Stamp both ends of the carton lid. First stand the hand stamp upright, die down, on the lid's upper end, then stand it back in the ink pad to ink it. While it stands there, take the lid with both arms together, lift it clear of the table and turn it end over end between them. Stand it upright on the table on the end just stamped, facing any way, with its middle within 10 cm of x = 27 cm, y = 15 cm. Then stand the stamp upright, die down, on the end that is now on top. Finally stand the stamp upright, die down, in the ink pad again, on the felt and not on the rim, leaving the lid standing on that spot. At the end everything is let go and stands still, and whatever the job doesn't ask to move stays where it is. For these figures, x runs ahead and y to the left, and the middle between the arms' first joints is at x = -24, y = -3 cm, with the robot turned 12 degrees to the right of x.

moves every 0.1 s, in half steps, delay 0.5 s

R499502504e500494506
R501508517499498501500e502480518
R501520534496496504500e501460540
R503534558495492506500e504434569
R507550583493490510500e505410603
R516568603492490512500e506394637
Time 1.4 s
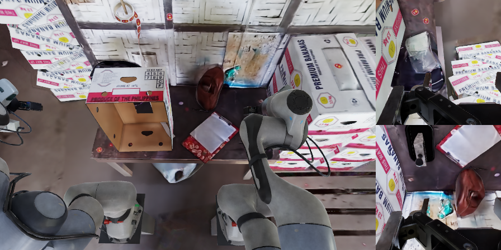C561 R573694370501589546400499503088e556649223 L331692378500589546400498504087e405630253

R531586616489492512500e509386670
R547606623488496510500e511388699
R561626625486498509500e513400720
R573644618485502505500e517420734
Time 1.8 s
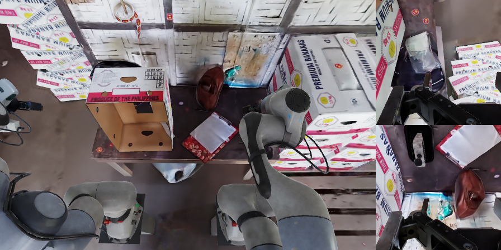C561 R573697374499590545400499501088e557645227 L331692378500589546400498504087e405630253

R584660606485504502500e520442740
R592668592486506498500e521468736
R595672575486506495500e522490726
R594666555486506492500e523510707
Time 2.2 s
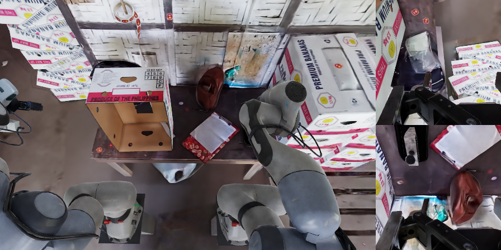C561 R575710387493591541400493497088e558632246 L331692378500589546400498504087e405630253

R588654538487506491500e522524682
R579632527490504490500e519530649
R562602519494504492500e515530616
R540564516497502494500e510524575
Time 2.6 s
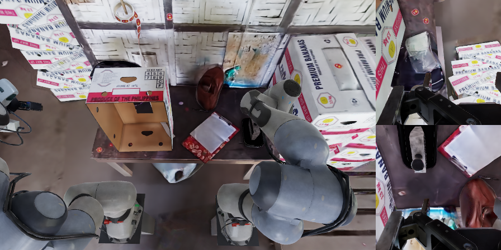C561 R586735400493594534400493499088e560623277 L331692378500589546400498504087e405630253

R525528515e504514539
R512502514
R505488513
R500486511
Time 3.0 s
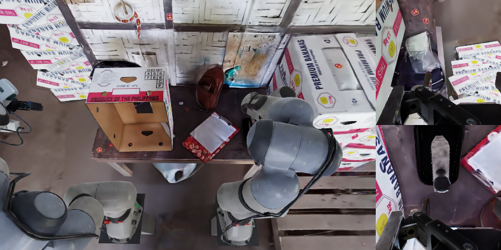C561 R599761403499597526400498502088e564625304 L331692378500589546400498504087e405630253

R499488510
R500488508
R499488507
R500492503
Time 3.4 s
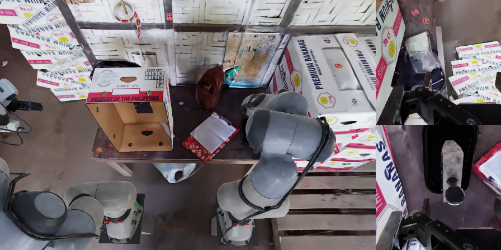C561 R603766404501597524400500502088e565628312 L331692378500589546400498504087e405630253

R500494500
R499496499
R499496499
R499496499
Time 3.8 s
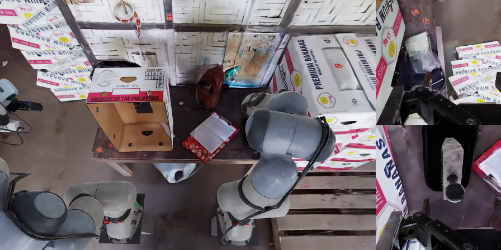C561 R603765405500597525400500502088e565628312 L331692378500589546400498504087e405630253

R497498497
R498500496
R498502496
R498502496
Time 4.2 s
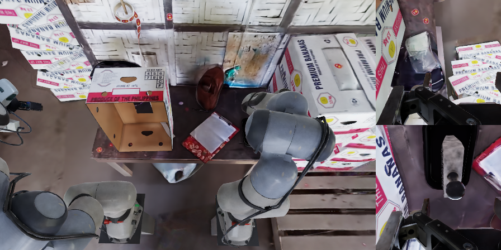C561 R603765405500597526400500502088e564628312 L331692378500589546400498504087e405630253

R498502496
R498502496
R500530503
R500558511
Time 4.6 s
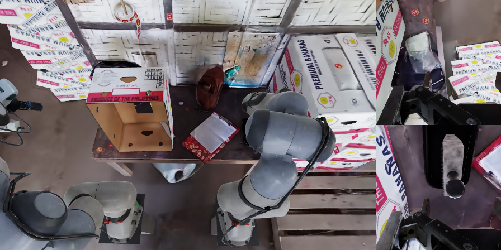C561 R603764406500597526400500502088e564628312 L331692378500589546400498504087e405630253

R502574518
R505590527
R511598532
R514586535499500499476
R517572535499500499476
R515550531500502500477
R512530528500502500495
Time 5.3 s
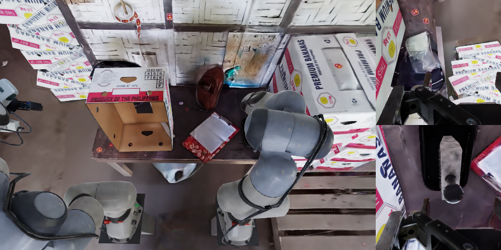C561 R601769405499596527400498502088e565629315 L331692378500589546400498504087e405630253

R508518524
R508512521
R505512518
R506512517
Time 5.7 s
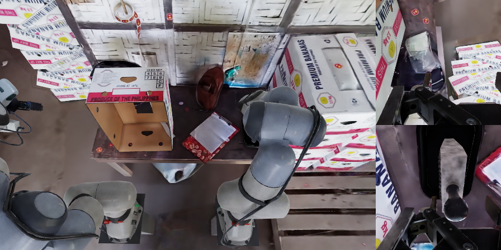C561 R602779407500597525400499502067e566633323 L331692378500589546400498504087e405630253

R506514514500500500460
R506514511500500500460
R504510507500500500460
R503506503500500500460
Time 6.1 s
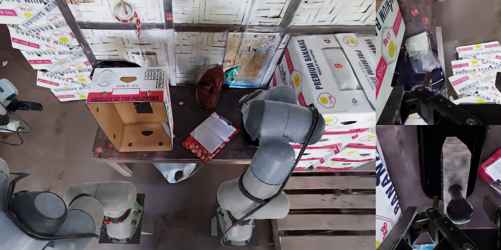C561 R602780408500597525400500502064e567635326 L331692378500589546400498504087e405630253

R500502500500500500465
R499502499500500500465
R499502499500500500465
hold
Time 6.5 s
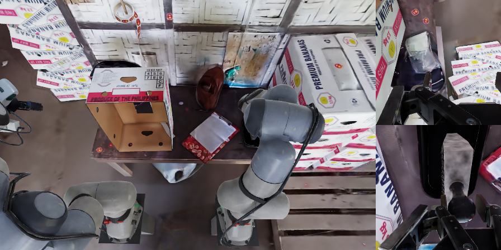C561 R603782410500597526400499502040e568636327 L331692378500589546400498504087e405630253

hold
hold
hold
R499468499
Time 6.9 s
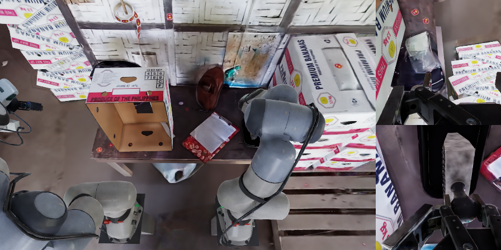C561 R603782410500597526400499503036e568636327 L331692378500589546400498504087e405630253

R499432499
R490388499500498500490
R480344498500496500490
R476356494
R447348486502492504490
R424352473500486506490
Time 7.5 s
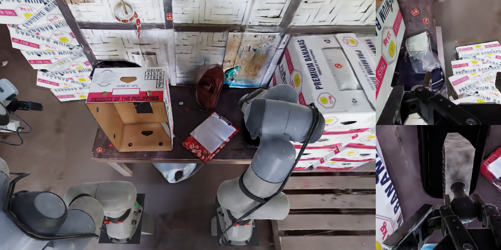C561 R603782410500597526400499502036e567635326 L331692378500589546400498504087e405630253

R400352467497480503490
R420384466499484501490
R412382465500484503490
R410380462499482501490
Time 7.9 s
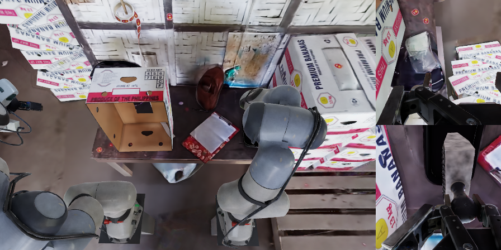C561 R603769413501597526400501500036e565631320 L331692378500589546400498504087e405630253

R398370465497478500490
R388356467500476500490
R420384469500484500490
R424382470499484499490
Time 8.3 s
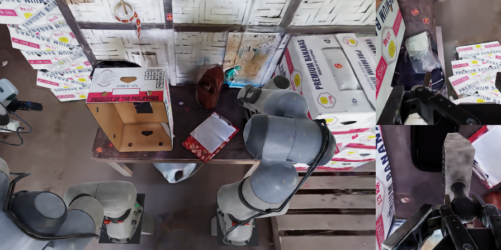C561 R591752414497597526400499491036e562626306 L331692378500589546400498504087e405630253

R425380471497482497490
R413368473498478496490
R402356479498476496490
R399350477500476497490
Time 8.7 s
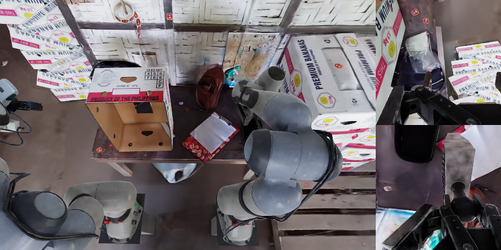C561 R576738413492596525402498479036e561623295 L331692378500589546400498504087e405630253

R403348475500478494490
R409350475500478494490
R410354476500478494490
R411356478500478494490
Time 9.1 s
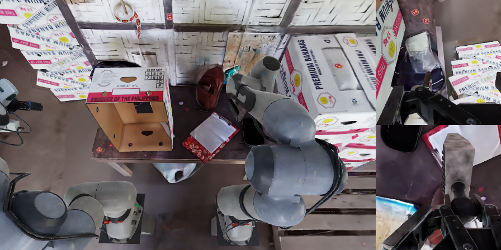C561 R563724412488596524406496467036e559622286 L331692378500589546400498504087e405630253

R413356479498480496490
R413356479498480496490
R413356482498480496490
R413356485498478496490
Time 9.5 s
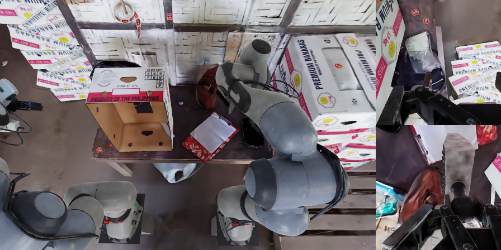C561 R543704412483596522413496451036e558622280 L331692378500589546400498504087e405630253

R412358489497478497490
R411360493497478497490
R409362497497478497490
R408362502497478500490
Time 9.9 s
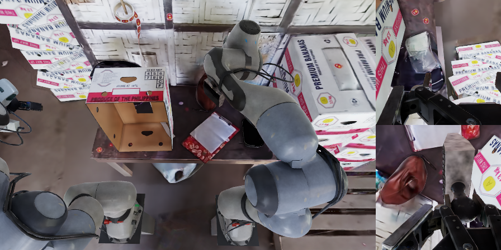C561 R528688411481596520419497441036e558622279 L331692378500589546400498504087e405630253

R411364502497478500490
R414366502497478500490
R448400503497486497490
R477432504497494497490
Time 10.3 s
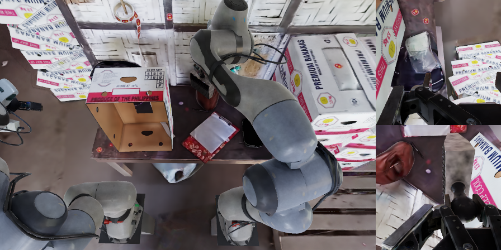C561 R512669409479596518428498430036e556622282 L331692378500589546400498504087e405630253

R504460501
R520474496
R524476492500506497490
R525474488500506497490
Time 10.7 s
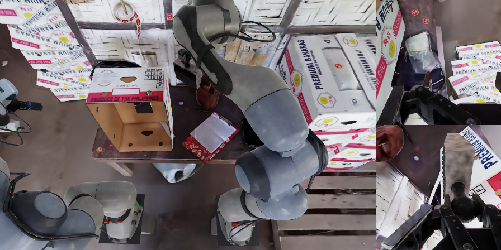C561 R496653409477596515439497421036e553623291 L331692378500589546400498504087e405630253

R525474488500506497490
R521482489501506499490
R514490491
R507500493
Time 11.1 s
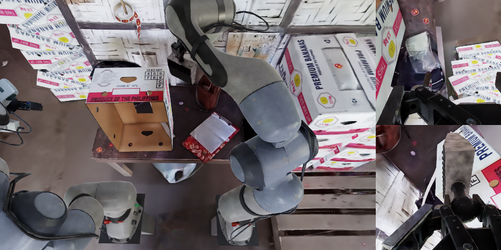C561 R492650411476596513442496419036e551624297 L331692378500589546400498504087e405630253

R501506493
R501510496
R503510497
R506508500
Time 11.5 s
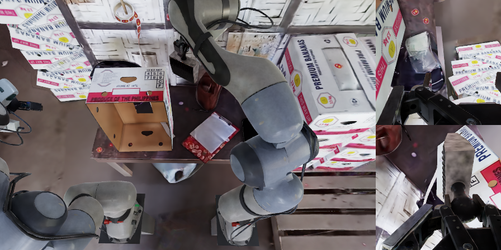C561 R495646410476596513441496420036e551624297 L331692378500589546400498504087e405630253

R506504503
R503500503
R502498504
R499498504
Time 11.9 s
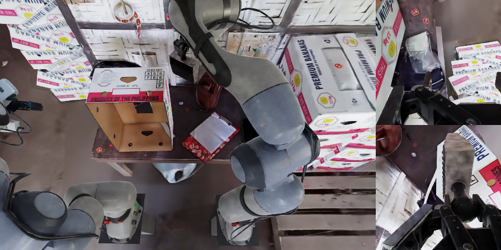C561 R494646409476596513440496420036e551623296 L331692378500589546400498504087e405630253

R497498506
R499500504
hold
hold
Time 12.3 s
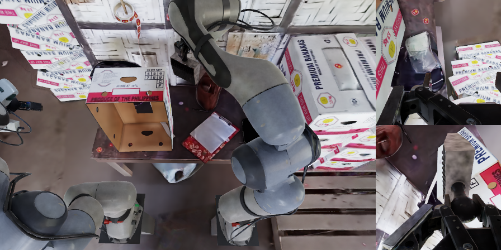C561 R495646409477597513439497421036e551623296 L331692378500589546400498504087e405630253

hold
hold
R469500501
R439502501
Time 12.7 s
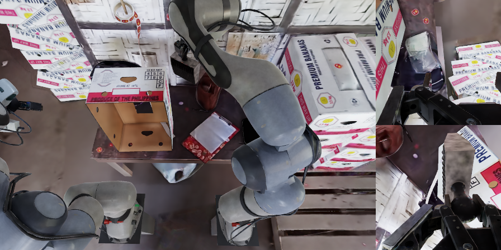C561 R495646409477596514439497421036e551623295 L331692378500589546400498504087e405630253

R412502500
R395502504
R390502509
R390498515
R417496521
R419494523
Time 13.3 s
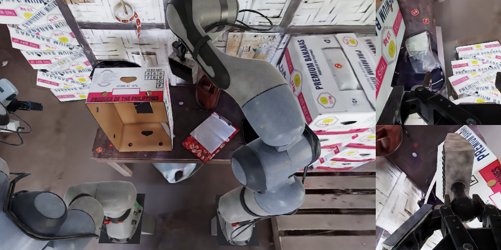C561 R492646408477596514440497420036e551623296 L331692378500589546400498504087e405630253

R416494523
R406492519
R420494515
R430508514
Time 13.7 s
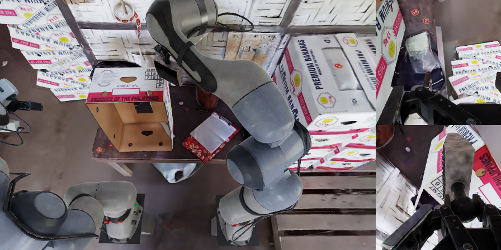C561 R475648406477596514440498420036e547624300 L331692378500589546400498504087e405630253

R445520515
R457526514
R459526514
R464522513
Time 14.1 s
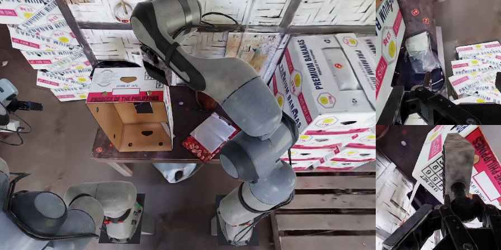C561 R463648407477596515440498420036e543626305 L331692378500589546400498504087e405630253

R473514511
R482514511
R490514510
R493518510
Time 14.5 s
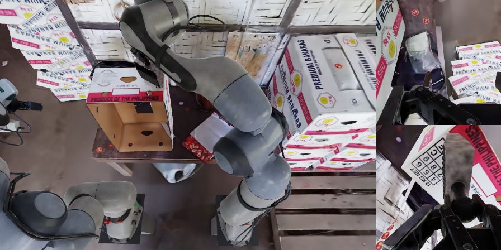C561 R457651407478596514440498420036e539628308 L331692378500589546400498504087e405630253

R496518507
R497520506
R499522504
R500516503
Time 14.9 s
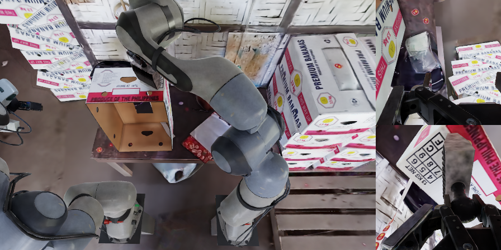C561 R454653408477596514440498420036e538629309 L331692378500589546400498504087e405630253

R501510501
R503504500
R501504499497502503540
R501504499497502503540
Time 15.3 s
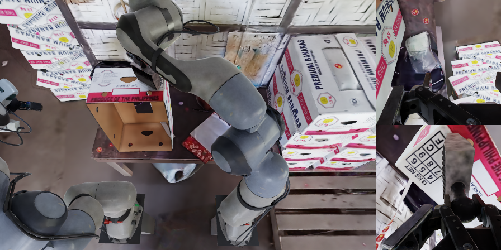C561 R453655408477596514440498420036e538629309 L331692378500589546400498504087e405630253

R501504499497502503540
R503506497496502502540
R503510497494500500529
R503510497494500500515
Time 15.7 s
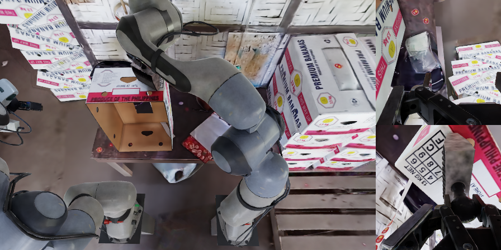C561 R453657409477596514440498420036e538629309 L331692378500589546400498504087e405630253

R501508496
R498506496
R497502494
R497500494
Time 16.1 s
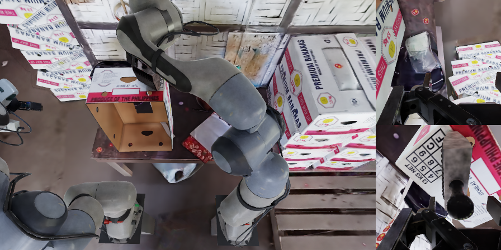C561 R453656409477596515439498421080e539628309 L331692378500589546400498504087e405630253

R496500496
hold
hold
hold
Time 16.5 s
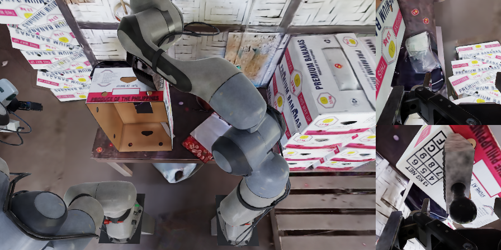C561 R454657409477596515439497421088e539628309 L331692378500589546400498504087e405630253

R500498503
R499498504
R499498504
R499498504
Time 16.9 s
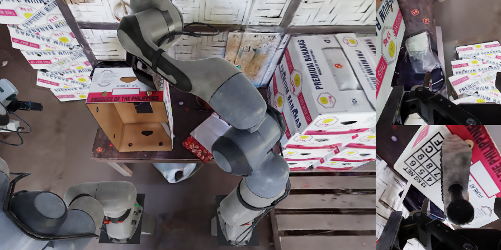C561 R453657408477596513439496421088e539628309 L331692378500589546400498504087e405630253

R497498503
R497498503
hold
hold
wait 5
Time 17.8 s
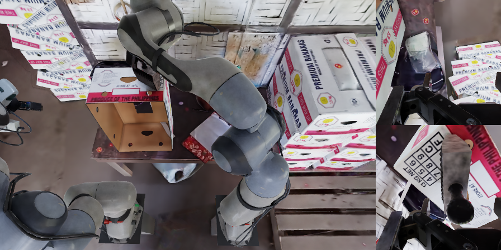C561 R453657408477596513439496421088e539629309 L331692378500589546400498504087e405630253

hold
R501500499501500499460
R501500499501500499460
R501500499501500499460
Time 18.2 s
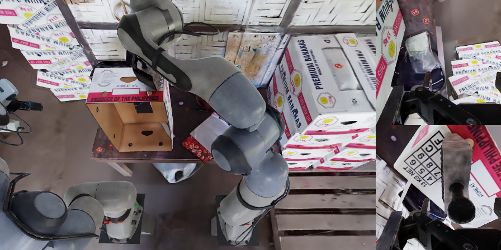C561 R453657409476596513439496421088e538629310 L331692378500589546400498504087e405630253

R501500499501500499460
R501500499501500499460
R501500499501500499460
R501500499501500499465
R501500499501500499465
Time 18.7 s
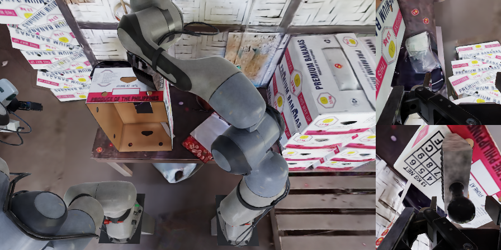C561 R453657409476596513439496421061e538629310 L331692378500589546400498504087e405630253

R501500499501500499465
hold
hold
hold
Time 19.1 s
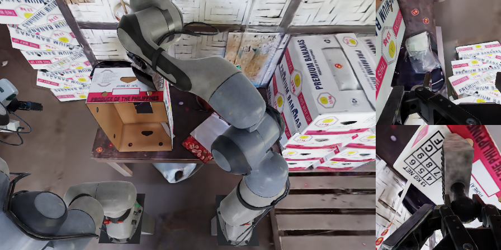C561 R453657409476596513439496421036e538629310 L331692378500589546400498504087e405630253

hold
R503472500
R503444500
R534442502
R560448512
R586464520
R578478519
R587484510
R591490500
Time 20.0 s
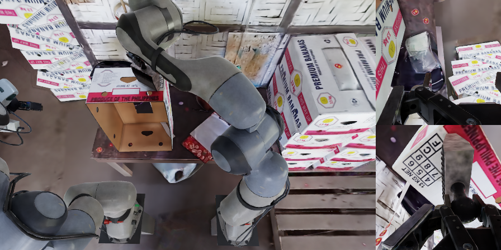C561 R453655407477597512440496420036e538629310 L331692378500589546400498504087e405630253

R599490494499500507490
R583490490499502507490
R586496490500504508490
R587504489500504508490
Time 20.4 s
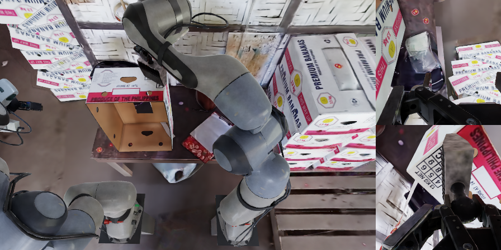C561 R462650409479597514439498421036e540628309 L331692378500589546400498504087e405630253

R593512491499506510490
R576510495502506510490
R575518496503508511490
R572526496503510511490
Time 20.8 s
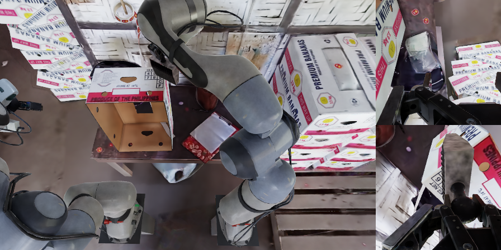C561 R475650410481597514439499421036e545626304 L331692378500589546400498504087e405630253

R578534496503512511490
R566528496503510511490
R565536495503512511490
R564542496505514510490
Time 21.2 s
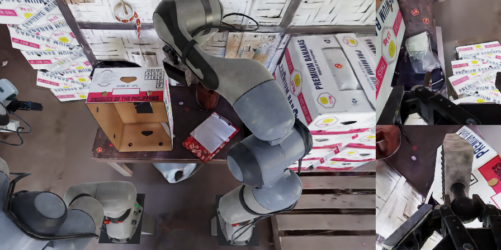C561 R488652409482597513437498422036e549624298 L331692378500589546400498504087e405630253

R566550496505516510490
R555540497505514510490
R559542495505514510490
R559546495507516510490
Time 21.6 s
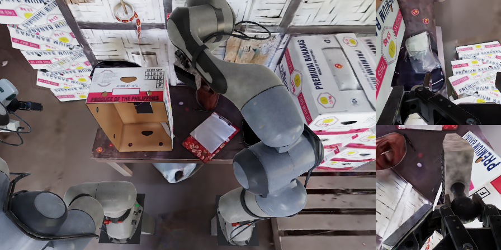C561 R498658409482598514433498426036e552623292 L331692378500589546400498504087e405630253

R566552496507518510490
R555542497506516508490
R559542495506516508490
R561544496507518507490
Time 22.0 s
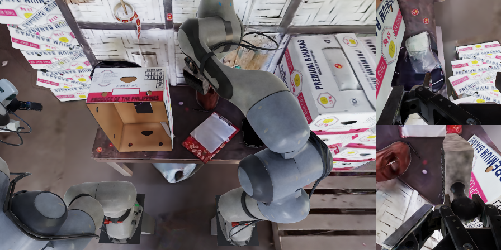C561 R507666409483598514428498430036e555622287 L331692378500589546400498504087e405630253

R566550499507520507490
R557538498507518507490
R561540496507518507490
R562542498509520505490
